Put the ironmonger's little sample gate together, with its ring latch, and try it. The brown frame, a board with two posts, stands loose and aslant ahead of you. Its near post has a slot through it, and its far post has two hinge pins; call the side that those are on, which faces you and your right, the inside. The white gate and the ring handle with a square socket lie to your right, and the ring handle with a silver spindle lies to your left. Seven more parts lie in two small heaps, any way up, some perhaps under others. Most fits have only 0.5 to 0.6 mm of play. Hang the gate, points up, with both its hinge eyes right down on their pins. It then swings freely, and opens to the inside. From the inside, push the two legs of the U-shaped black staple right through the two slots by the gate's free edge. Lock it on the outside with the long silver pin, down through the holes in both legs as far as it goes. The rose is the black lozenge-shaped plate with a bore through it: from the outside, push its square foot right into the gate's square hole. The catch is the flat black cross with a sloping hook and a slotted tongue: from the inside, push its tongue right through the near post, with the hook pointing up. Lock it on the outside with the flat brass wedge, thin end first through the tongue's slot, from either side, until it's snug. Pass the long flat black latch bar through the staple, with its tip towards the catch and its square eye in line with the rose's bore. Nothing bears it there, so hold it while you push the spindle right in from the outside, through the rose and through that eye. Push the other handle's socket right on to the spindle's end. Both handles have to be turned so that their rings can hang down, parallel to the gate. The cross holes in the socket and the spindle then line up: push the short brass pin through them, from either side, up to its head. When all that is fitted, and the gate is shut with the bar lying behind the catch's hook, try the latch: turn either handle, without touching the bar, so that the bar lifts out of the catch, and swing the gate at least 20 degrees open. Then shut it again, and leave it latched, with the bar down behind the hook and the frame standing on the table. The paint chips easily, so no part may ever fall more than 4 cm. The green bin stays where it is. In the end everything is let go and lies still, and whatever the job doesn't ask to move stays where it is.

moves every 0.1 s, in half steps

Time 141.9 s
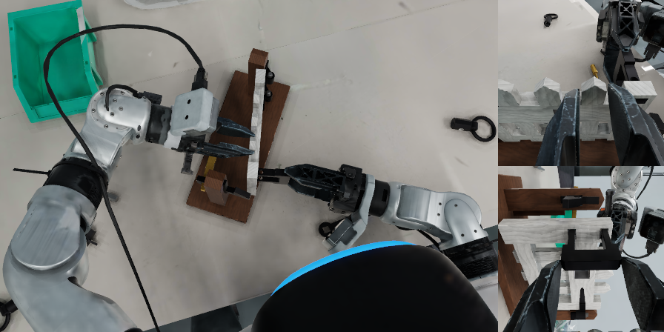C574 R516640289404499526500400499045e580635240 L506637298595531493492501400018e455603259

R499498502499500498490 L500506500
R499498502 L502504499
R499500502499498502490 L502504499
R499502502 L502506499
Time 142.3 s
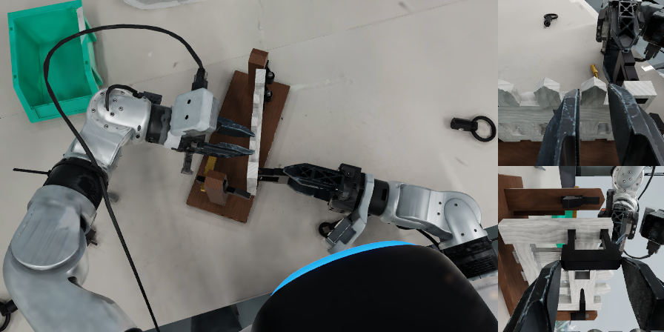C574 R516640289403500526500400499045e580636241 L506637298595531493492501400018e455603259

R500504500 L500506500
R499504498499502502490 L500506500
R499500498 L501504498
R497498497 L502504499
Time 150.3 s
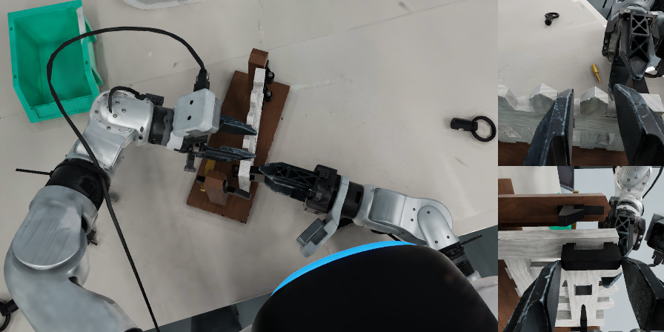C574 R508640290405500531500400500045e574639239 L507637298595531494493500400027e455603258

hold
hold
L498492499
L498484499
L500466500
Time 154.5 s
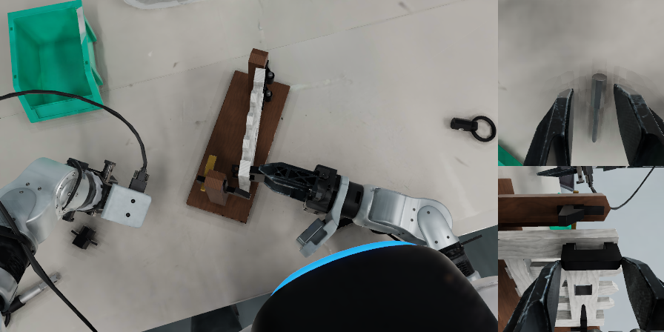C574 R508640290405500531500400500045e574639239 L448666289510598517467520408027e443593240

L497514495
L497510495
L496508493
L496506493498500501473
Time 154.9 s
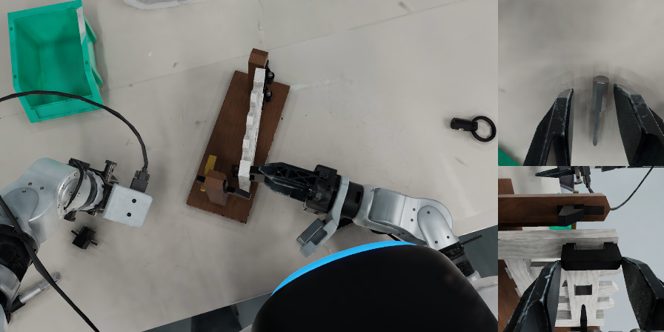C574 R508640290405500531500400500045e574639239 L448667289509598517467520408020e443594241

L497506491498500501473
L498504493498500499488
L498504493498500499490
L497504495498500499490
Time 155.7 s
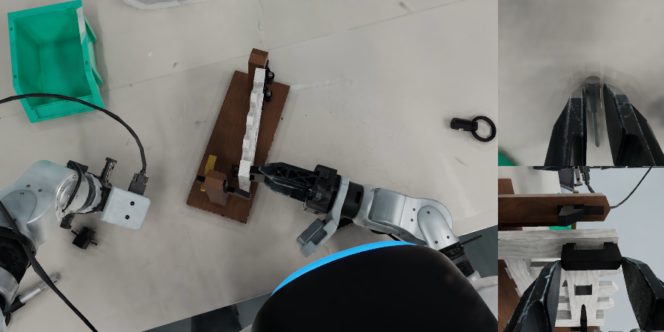C574 R508640290405500531500400500045e574639239 L447667287509598516467518407012e443593240

L502474501
L504466507
L507464511
L509472511
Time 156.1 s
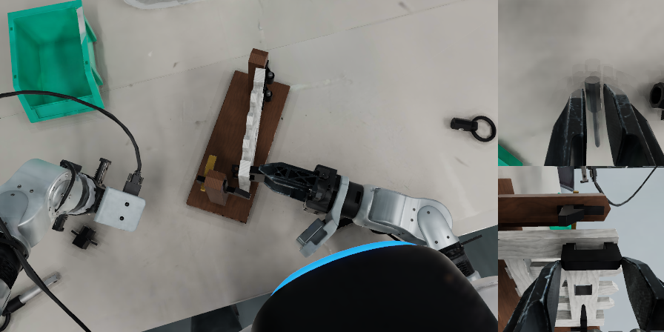C574 R508640290405500531500400500045e574639239 L446663286507599514468516407012e442592239

L509482513
L507488512
L506488514
L506488514
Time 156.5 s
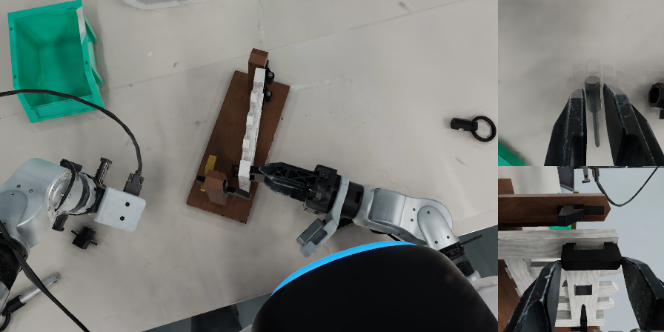C574 R508640290405500531500400500045e574639239 L446662286508599514467516407012e442591238

L506488514
L505490512
L502494507
L501496502
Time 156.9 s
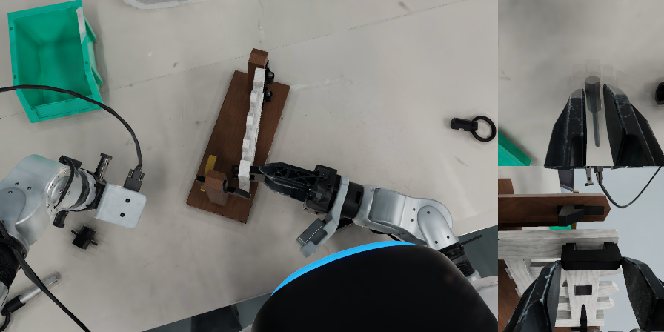C574 R508640290405500531500400500045e574639239 L447661288509598516467518407012e442591238

hold
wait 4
L508488500499500496490
L514476502499498489490
L531460501499496475490
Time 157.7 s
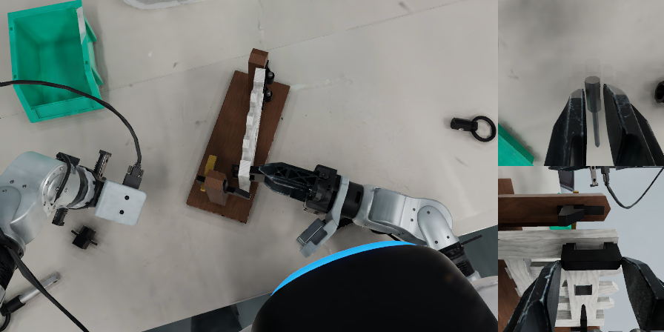C574 R508640290405500531500400500045e574639239 L449658288513598516469519407012e442590238

L544450501499494462490
L558438503501490450490
L567428506501488442490
L574422506500488437490
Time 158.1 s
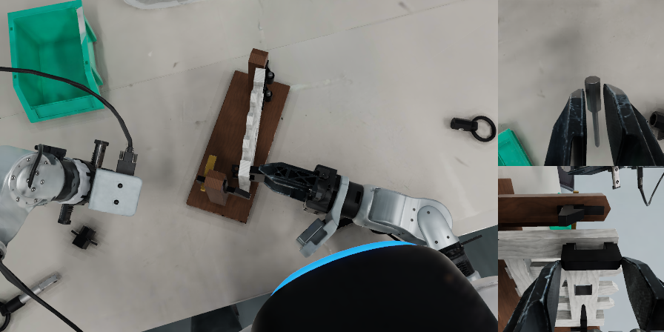C574 R508640290405500531500400500045e574639239 L458648288539590517482526405012e442588235

L575420508501488435490
L575422508501488435490
L575424508501486434490
L578430505501486434490
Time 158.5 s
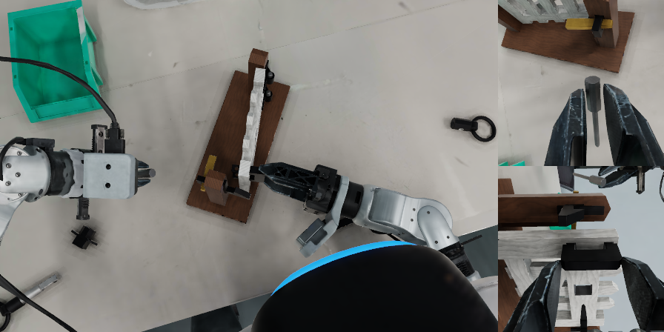C574 R508640290405500531500400500045e574639239 L471635289568569522501529404012e441588234

L578430505501486434490
L580434505502486432490
L577436507500486431490
L575440506500488431490
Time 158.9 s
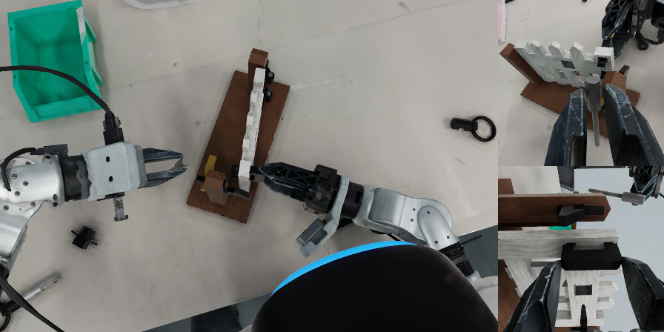C574 R508640290405500531500400500045e574639239 L485625290588538529521525405012e441590232

L575440508502488432490e498532499
L567450506502488440490e498536501
L556452507503490449490
L544460505506492460490
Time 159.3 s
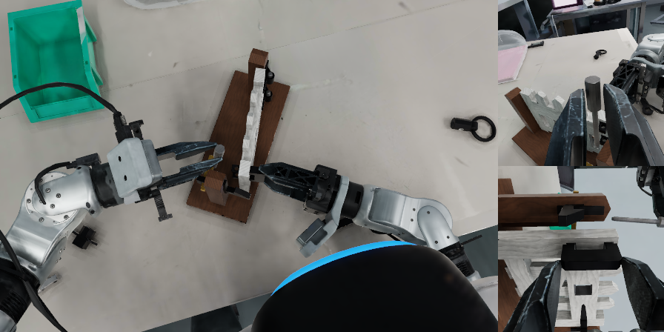C574 R508640290405500531500400500045e574639239 L497618291593507536535515407011e441595232

L535476502504494468490
L521498500502496480490
L513512500502500488490
L504512499
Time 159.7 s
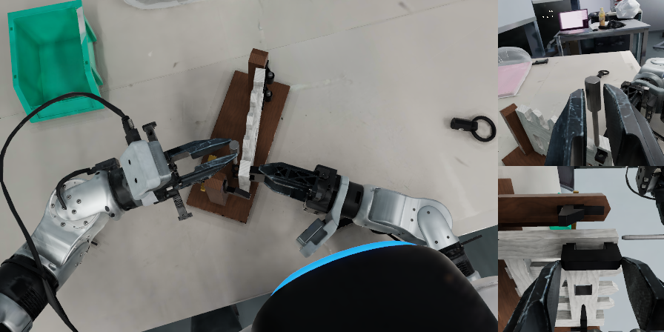C574 R508640290405500531500400500045e574639239 L501617292592495538538512408011e441599234

L502508499
L502506494
L504506495
L504504495
L504504495
L503504497
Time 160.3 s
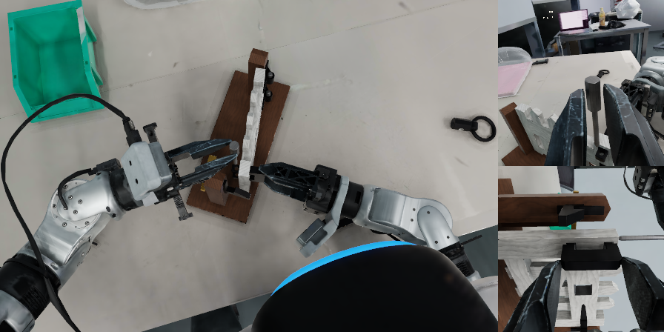C574 R508640290405500531500400500045e574639239 L501618292592495538538512408011e441600234

L503502497
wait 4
L498500499
L497500497
L497504497
L498506499
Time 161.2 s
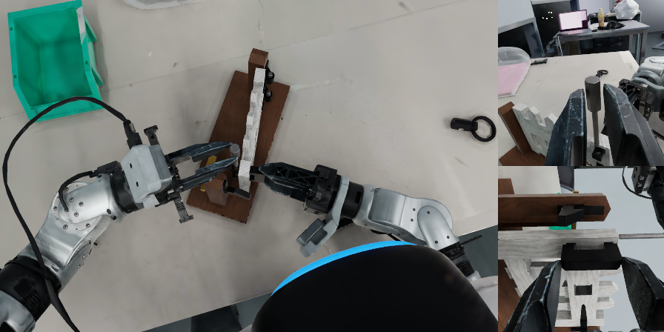C574 R508640290405500531500400500045e574639239 L501618291592495538538511408011e441600234

L498508499
L499508502
L499508502
L499506502
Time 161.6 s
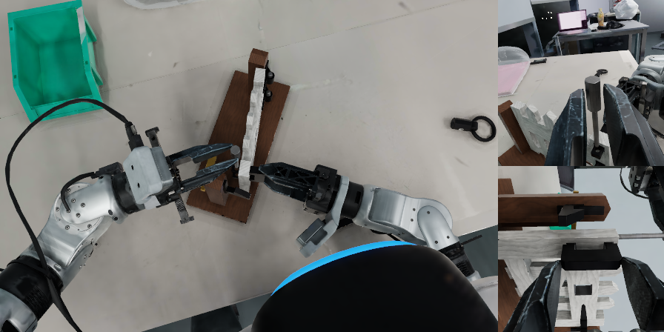C574 R508640290405500531500400500045e574639239 L501619291593495538538512408011e441601234

L498506501
L498506501
L500504500
L500504500
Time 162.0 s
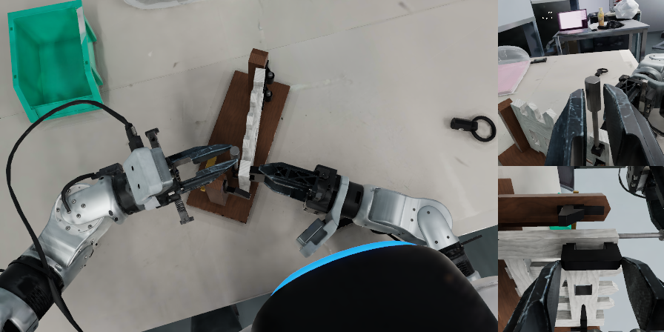C574 R508640290405500531500400500045e574639239 L501620291593495538538512408011e442601234

L498504499501498498490
L498504501
L497504503498498499490
L498502506
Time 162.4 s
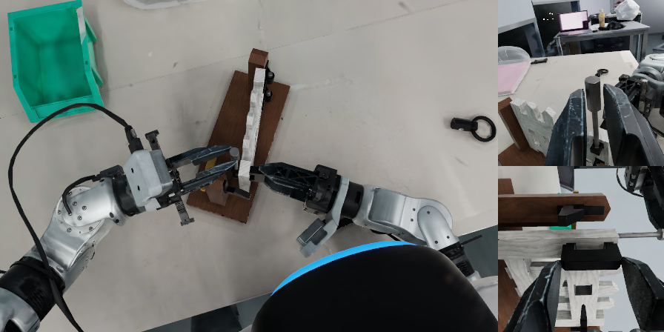C574 R508640290405500531500400500045e574639239 L501621291592494538539511408011e442602234

L501502504
L503500505499500502490
L504500501
L503500497501500502490
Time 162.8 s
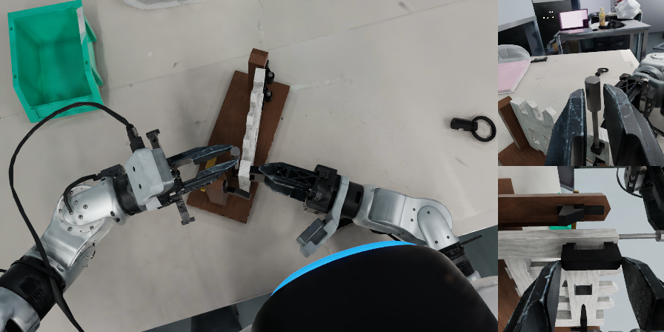C574 R508640290405500531500400500045e574639239 L501621291592495538539511408011e442602234

L499502496
L495502496502500499490
L494502500
L494502505498500499490
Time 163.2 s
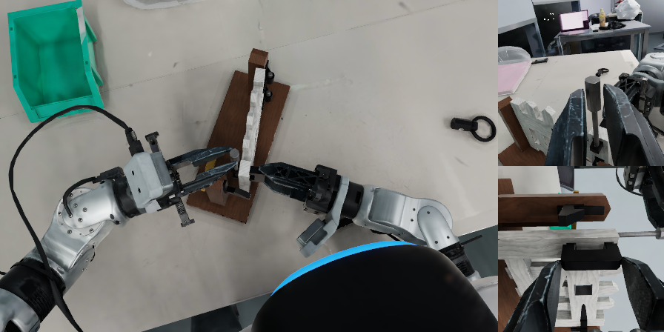C574 R508640290405500531500400500045e574639239 L500621291592494538539512409011e442602234

L498504506
L501506504
L501504504
hold
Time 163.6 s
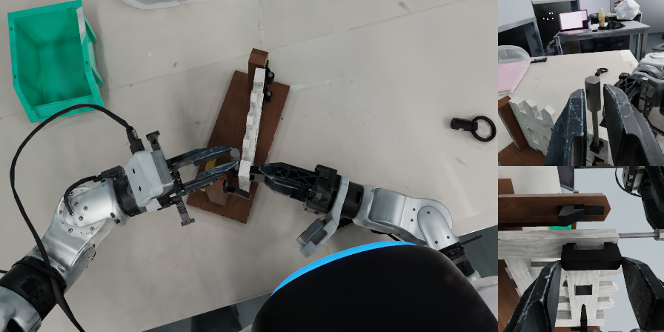C574 R508640290405500531500400500045e574639239 L501621291592494538539511408011e442602234

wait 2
L499508502499500504490
L499512502497498503490
L499516502
L500518500
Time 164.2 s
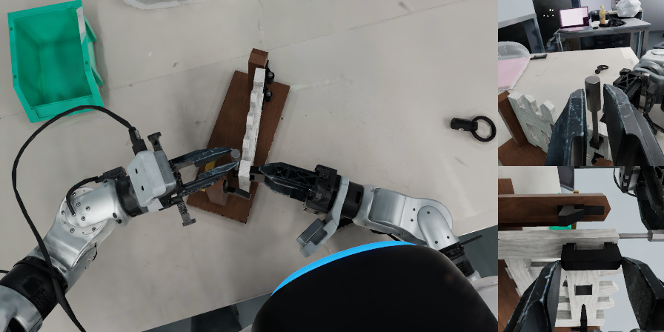C574 R508640290405500531500400500045e574639239 L501623291592496539539510409011e442603235

L500514500
L498512499
L500512500
L500510500
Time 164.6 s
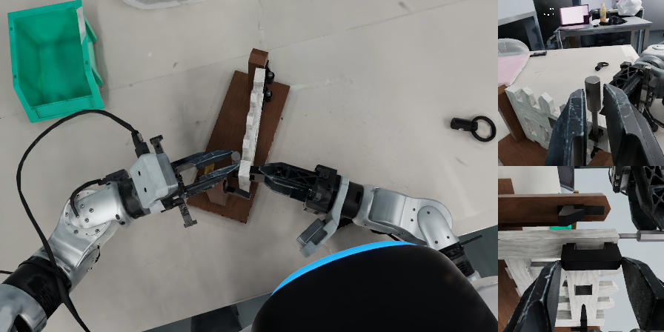C574 R508640290405500531500400500045e574639239 L501626291592496539539510409011e442604235

L500508500
L498508499
L498506499
hold
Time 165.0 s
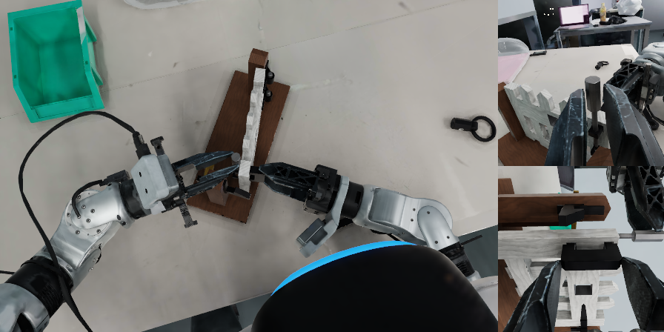C574 R508640290405500531500400500045e574639239 L501627291592496539539510409011e442605235

hold
hold
L500506500
L498512499501500496490
L500516500
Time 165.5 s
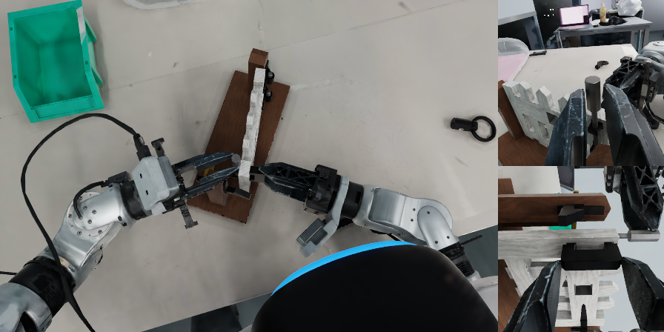C574 R508640290405500531500400500045e574639239 L501628291592495539539510409011e443606236

L499516502
L499510502
L500512500
L500512500
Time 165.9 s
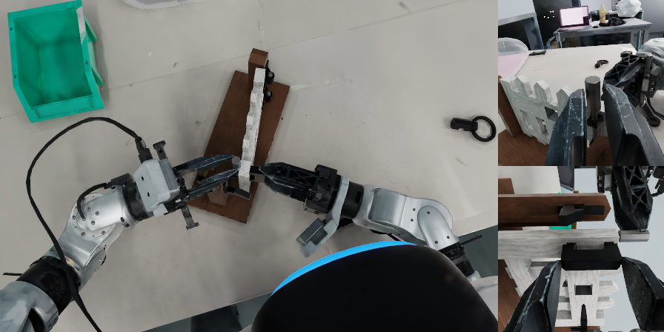C574 R508640290405500531500400500045e574639239 L501631291592494539539510409011e443608236

L500510500
L500508500
L500508500
L500506500
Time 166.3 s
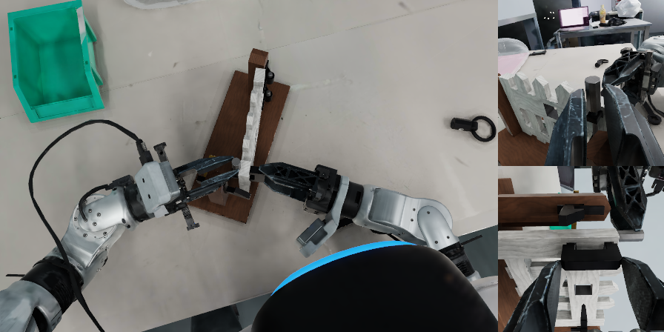C574 R508640290405500531500400500045e574639239 L501632291592494539539510409011e444609236

L499504502
L499504502
L500504500
hold
L500502500
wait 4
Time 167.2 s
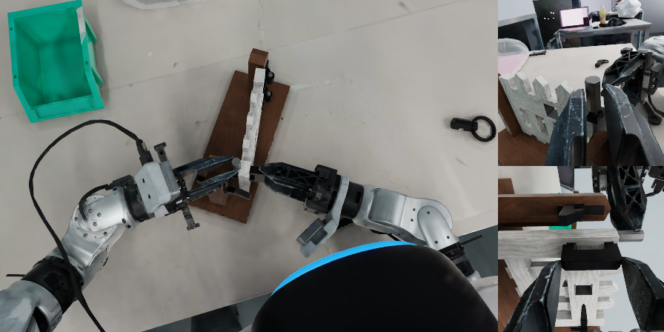C574 R508640290405500531500400500045e574639239 L501632291592494539539510409011e444609236

L500500500498500501515
L500500500498500499515
L500500500500502500511
L501494498
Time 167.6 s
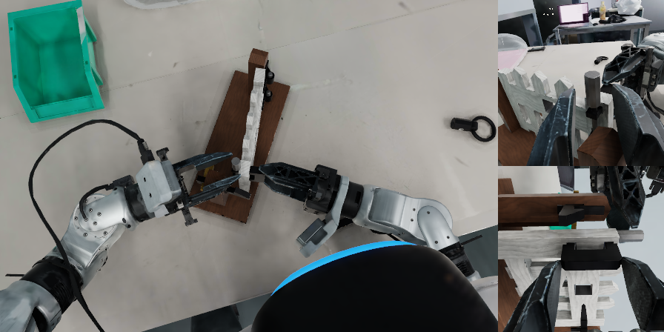C574 R508640290405500531500400500045e574639239 L501633291592496539539509408024e444609236

L494490498
L490482497
L478470491
L471460487500500500500
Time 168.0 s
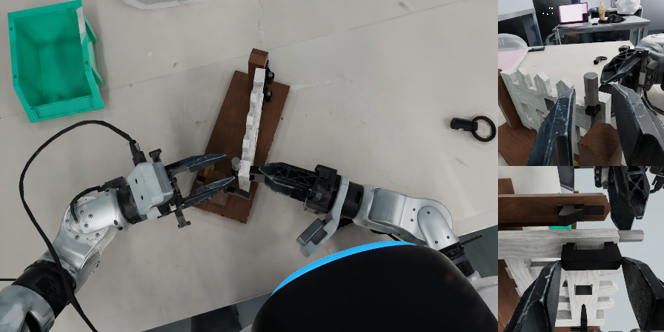C574 R508640290405500531500400500045e574639239 L498631290592496539539509408024e443606234

L460474473487502515500
L455490461475506528500
L456510447462508543500
L458526439451508550500
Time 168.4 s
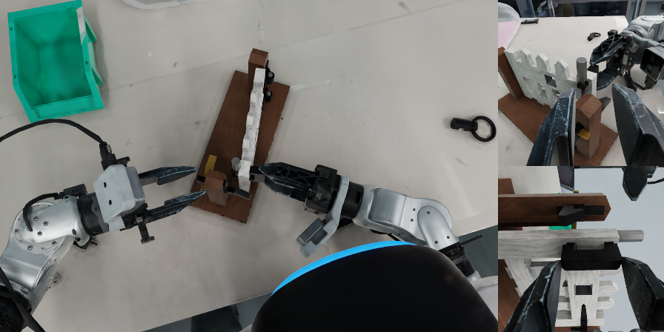C574 R508640290405500531500400500045e574639239 L488629283591521536536503407024e440594227

L459538435448508555505
L457544435445508558505
L451546441445504558500
L444544450446500561500
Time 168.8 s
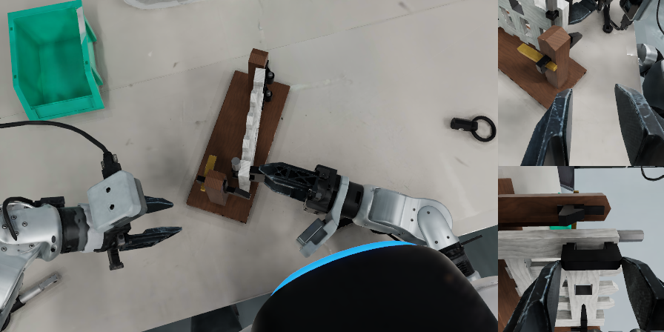C574 R508640290405500531500400500045e574639239 L479636272577560520535486407029e441585221

L436544464448492562500
L428542474449484564500
L422540489453476565500
L418538500457470564500
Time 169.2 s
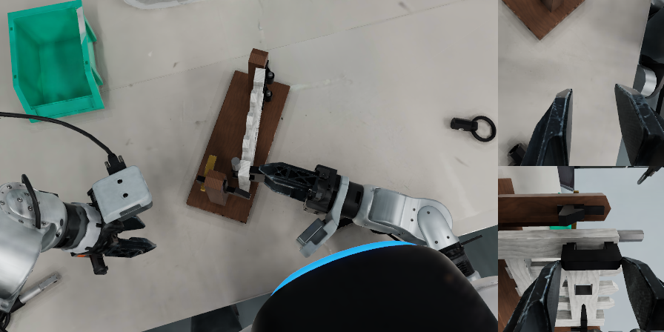C574 R508640290405500531500400500045e574639239 L468642267549587502549474417029e442584226

L416534514464464564505
L411532523468458564505
L408532528470454564500e514522584
L409530533473454563500e524526587
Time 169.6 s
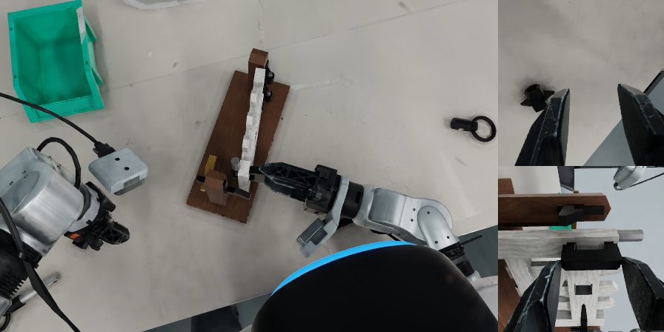C574 R508640290405500531500400500045e574639239 L455648269514598487573481434033e444586240

L417524533481458557500
L424520529484464552500
L436520518488470540500
L447518515491478531500
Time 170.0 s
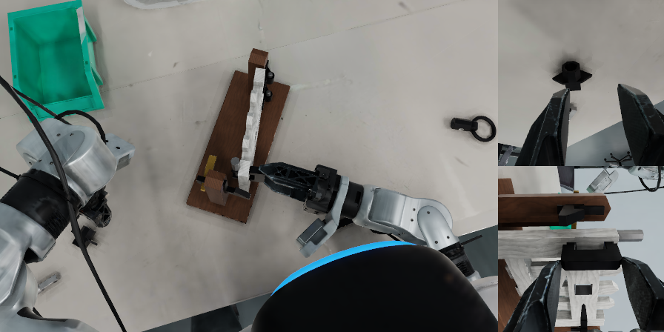C574 R508640290405500531500400500045e574639239 L444653273491597477586496450033e449591251

L463520505496486520500
L475524499499494510500
L484514499502496507500
L491502508
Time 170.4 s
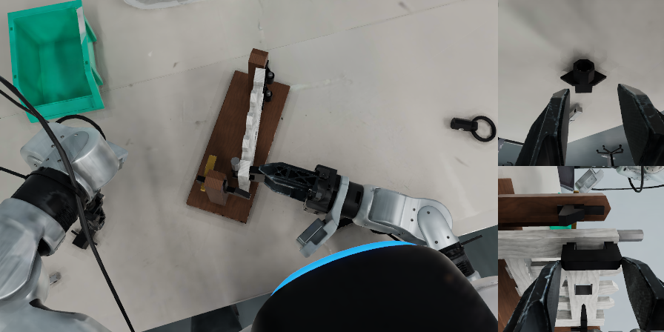C574 R508640290405500531500400500045e574639239 L441657272487596474589499454033e450594253

L493496510
L495496509
L496496507
L496496507
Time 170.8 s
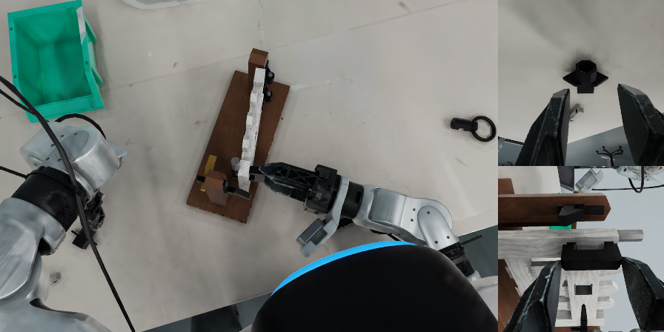C574 R508640290405500531500400500045e574639239 L441657273487596475589500454033e450594253

L496496507
L496498505
L499498504
hold
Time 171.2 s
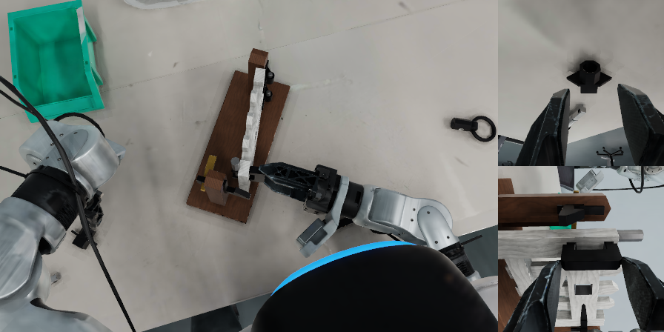C574 R508640290405500531500400500045e574639239 L440656273486596475589501454033e449594253

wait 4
L501498498504512499500
L502496499506522500500
L506494500512538502500
L508496500516548503500
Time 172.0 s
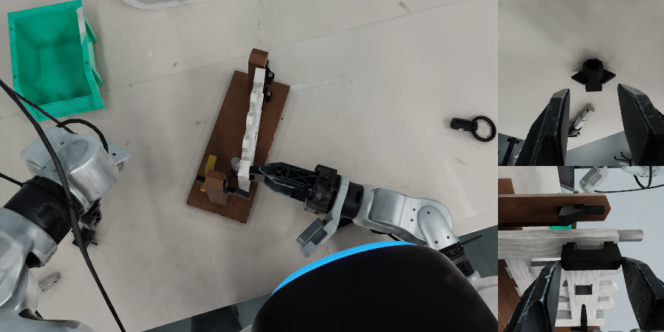C574 R508640290405500531500400500045e574639239 L440655273482597483581505442033e447592249

L511494499522562504500
L516492501525572506500
L520490504528580504500
L522492504526582504500
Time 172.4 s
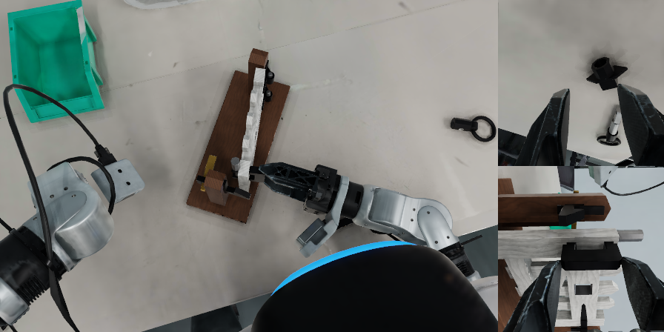C574 R508640290405500531500400500045e574639239 L440653275476597508551520416033e443589238

L521496500524582505500
L521496498522584504500
L521496498516586503500
L522500496510588503500
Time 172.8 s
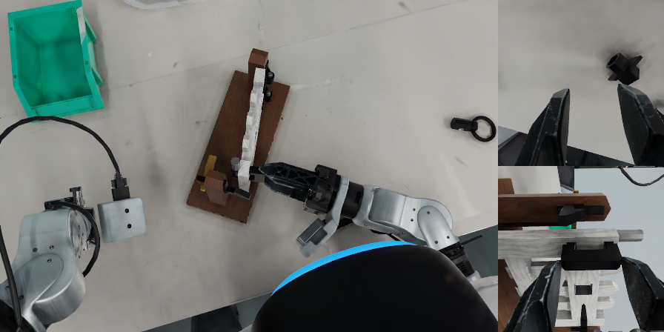C574 R508640290405500531500400500045e574639239 L441650277482593532506534406033e441585224

L520504496503588503500
L515506492499586504500
L511508491493586504500
L508510488488584505500
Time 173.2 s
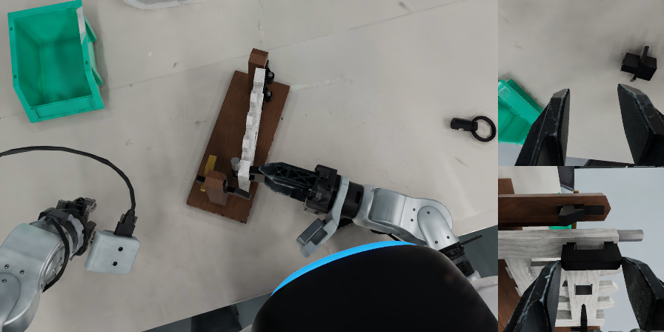C574 R508640290405500531500400500045e574639239 L444650278498592539457535417033e442584218

L504510487482582505500
L502506488479580506500
L497506491477578508500
L493506488474576509500
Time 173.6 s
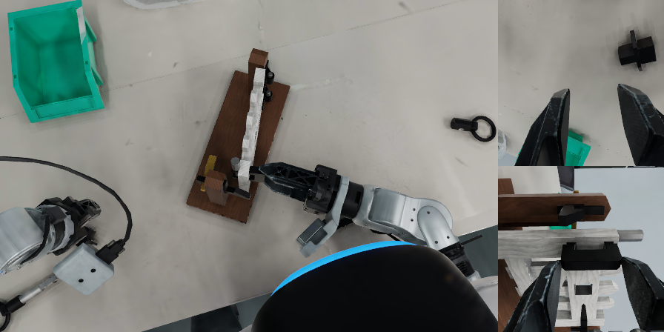C574 R508640290405500531500400500045e574639239 L446651278510596526419523446033e441584225

L491506487472574510500
L490506486471572512500
L485506487471572514500e508516563
L483506487470570516500e512514558
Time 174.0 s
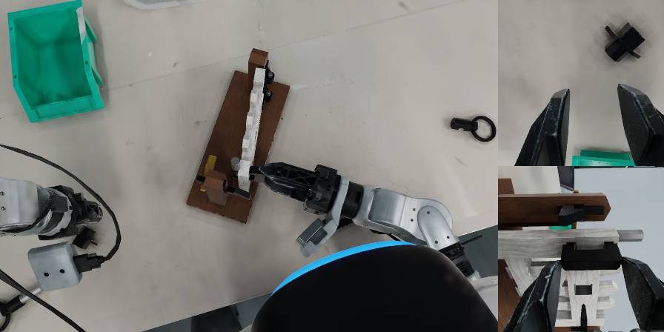C574 R508640290405500531500400500045e574639239 L447652277510599505401511488033e443586237

L480504490472568517500
L480504492472568517500
L480508490474562515500
L481512486477554514500
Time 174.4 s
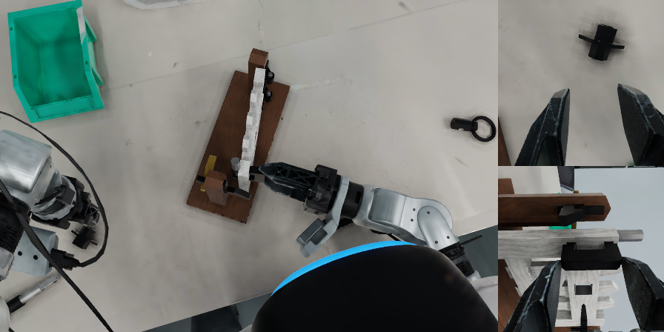C574 R508640290405500531500400500045e574639239 L445653277500599489404503528033e446586245

L485518487483542509500
L490522486484534506500
L493532483487518502500
L495536482491506502500
